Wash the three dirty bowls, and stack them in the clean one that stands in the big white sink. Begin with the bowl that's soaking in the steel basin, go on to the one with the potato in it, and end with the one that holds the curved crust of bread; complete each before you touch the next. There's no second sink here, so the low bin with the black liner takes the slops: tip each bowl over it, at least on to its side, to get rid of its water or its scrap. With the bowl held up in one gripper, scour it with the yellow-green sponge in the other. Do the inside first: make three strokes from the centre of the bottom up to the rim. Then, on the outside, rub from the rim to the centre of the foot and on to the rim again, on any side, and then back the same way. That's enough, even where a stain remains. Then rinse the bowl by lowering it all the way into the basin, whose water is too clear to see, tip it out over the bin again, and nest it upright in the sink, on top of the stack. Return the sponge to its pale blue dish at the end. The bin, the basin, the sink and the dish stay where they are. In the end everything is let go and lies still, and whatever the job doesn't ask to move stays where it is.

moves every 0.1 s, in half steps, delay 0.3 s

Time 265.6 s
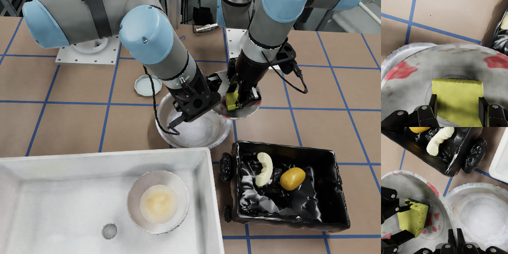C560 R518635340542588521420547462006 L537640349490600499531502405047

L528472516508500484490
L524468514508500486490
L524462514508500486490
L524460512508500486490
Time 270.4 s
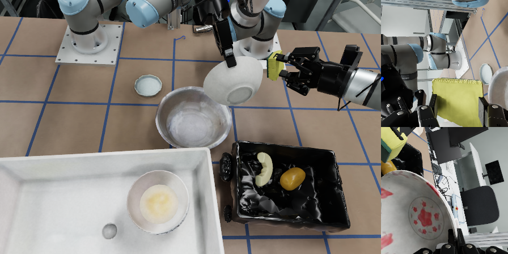C560 R530608350532541415484413453006 L561618365422528556525596487047

R502498508490496504494 L498508498506494506490
R502498508490494504494 L498508498506496506490
R502498508488494504494 L498508498506496506490
R502498508488494502494 L498508498508496506490
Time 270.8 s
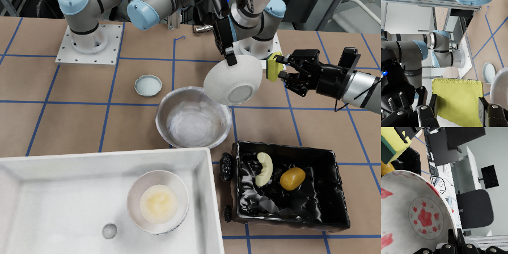C560 R530607351534537414487411456006 L561619365420525555523597490047

R502498508488494502494 L498506498508494506490
R502498508488494502494 L498506498508494506490
R502500506492496502494 L498506498506494506490
R502500504494498502494 L498504500504496504490
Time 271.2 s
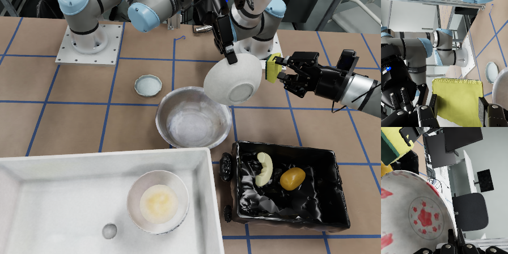C560 R531607352535534413489409460006 L560620365419521555521598493047

hold
hold
hold
hold
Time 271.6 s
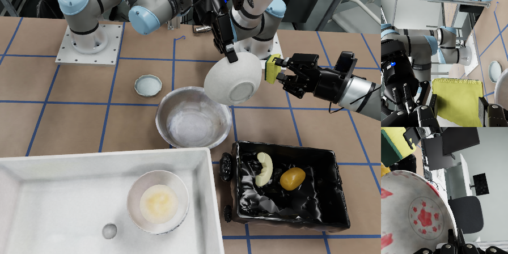C560 R531607353536531412490407463006 L560620365418518553519598496047

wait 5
L490504494
L478506490500498500490
L472506486
R502500502498494500494 L476504478
